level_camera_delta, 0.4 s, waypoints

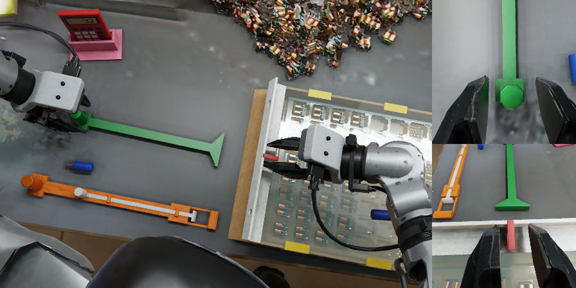R 83 653 136, -88 43 17, 20 1 98, 25. L -214 684 207, 52 84 -13, -23 -1 -97, 39. Camera 724, 0 97 23, 100 0 0

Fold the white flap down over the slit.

R492506500495499481499 L490475497499496502501
